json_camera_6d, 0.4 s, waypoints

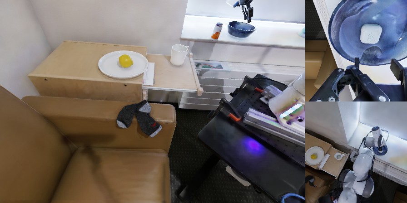R 651 -559 1013, 46 64 62, 7 -72 70, 61. Camera 417, 5 -69 -72
{"arm": {"position": [0.651, -0.559, 1.013], "rotation": [-0.886, 0.277, 0.370, 0.067, -0.715, 0.696], "gripper": 0.061}}

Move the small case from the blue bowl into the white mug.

{"arm": {"position": [0.643, -0.506, 1.070], "rotation": [-0.888, 0.250, 0.386, 0.099, -0.716, 0.691], "gripper": 0.061}}
